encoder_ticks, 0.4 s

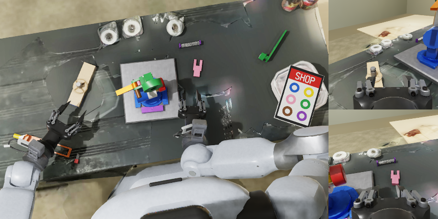R joints -39 58 -66 87 64 33 65, 391 -141 81, 82 -15 -55, -21 -98 -6, 39. L joints 74 -50 -8 -69 -25 -22 25, 402 248 92, 69 -58 -43, -65 -76 -2, 62. Camera 118 1 1500, 16 -3 -99, -18 -98 0
1604,2710,1302,3035,2778,2429,2791,39,2890,1478,1958,1262,1767,1794,2332,62

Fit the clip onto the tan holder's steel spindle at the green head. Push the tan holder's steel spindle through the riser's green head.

1548,2777,1373,2895,2740,2436,2769,40,2864,1422,1953,1383,1755,1722,2326,62
